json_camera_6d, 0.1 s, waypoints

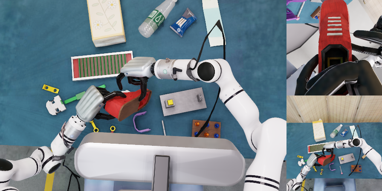R -40 -8 941, -35 87 34, -82 -46 35, 72, tips -28 89 128, -41 146 140, -43 79 92, -54 79 74, -68 84 61. L -73 31 932, 97 23 10, 25 -84 -47, 55, tips 34 85 127, 53 136 138, 49 78 87, 63 78 74, 72 83 55. Camera 1117, 0 -19 -98
{"right": {"position": [-0.040, -0.008, 0.941], "rotation": [-0.462, 0.159, -0.873, -0.816, -0.461, 0.348], "gripper": 0.072, "thumb": [-0.028, 0.089, 0.128], "index": [-0.041, 0.146, 0.140], "middle": [-0.043, 0.079, 0.092], "ring": [-0.054, 0.079, 0.074], "little": [-0.068, 0.084, 0.061]}, "left": {"position": [-0.073, 0.031, 0.932], "rotation": [0.027, -0.482, 0.876, 0.251, -0.844, -0.473], "gripper": 0.055, "thumb": [0.034, 0.085, 0.127], "index": [0.053, 0.136, 0.138], "middle": [0.049, 0.078, 0.087], "ring": [0.063, 0.078, 0.074], "little": [0.072, 0.083, 0.055]}}

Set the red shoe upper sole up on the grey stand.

{"right": {"position": [-0.038, -0.017, 0.936], "rotation": [-0.458, 0.157, -0.875, -0.817, -0.463, 0.345], "gripper": 0.078, "thumb": [-0.028, 0.089, 0.128], "index": [-0.041, 0.145, 0.140], "middle": [-0.043, 0.079, 0.092], "ring": [-0.054, 0.079, 0.074], "little": [-0.068, 0.084, 0.061]}, "left": {"position": [-0.073, 0.031, 0.932], "rotation": [0.027, -0.483, 0.875, 0.256, -0.843, -0.474], "gripper": 0.033, "thumb": [0.034, 0.085, 0.127], "index": [0.053, 0.136, 0.138], "middle": [0.049, 0.078, 0.087], "ring": [0.063, 0.078, 0.074], "little": [0.072, 0.083, 0.055]}}
